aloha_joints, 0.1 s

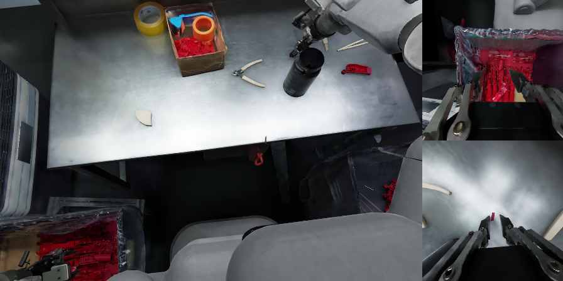R joints -126 -71 40 59 113 -26 -38, 663 -266 12, 19 18 -97, 67 -74 0, 24. L joints -12 41 88 -108 6 -32 41, 49 511 -88, 14 -28 -95, -99 -6 -12, 56. Camera 112 81 849, 30 -3 -95, -10 -100 0
[-0.207, 0.712, 1.532, -1.888, 0.097, -0.553, 0.720, 0.63, -2.205, -1.241, 0.694, 1.024, 1.980, -0.450, -0.669, 0.28]

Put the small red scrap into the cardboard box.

[-0.207, 0.712, 1.532, -1.888, 0.097, -0.553, 0.720, 0.63, -2.211, -1.241, 0.696, 1.024, 1.982, -0.447, -0.664, 0.21]
